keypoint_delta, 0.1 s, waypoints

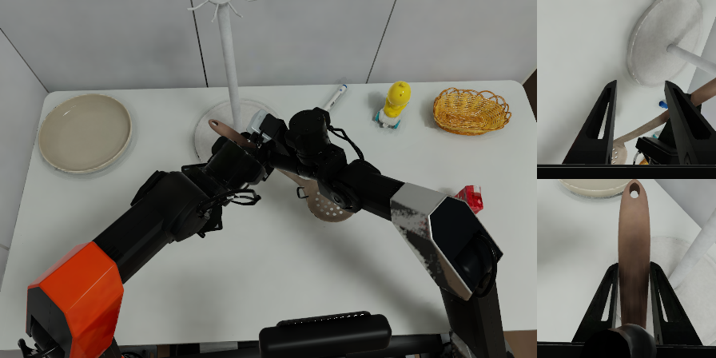R -42 695 412, -81 36 47, 47 -9 88, 21. L -103 667 297, -12 85 52, -13 -53 84, 36. Camera 854, 1 90 44, 100 -1 0

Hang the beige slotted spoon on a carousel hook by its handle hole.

R516466475510448548494450507 L500500500500498503502503495
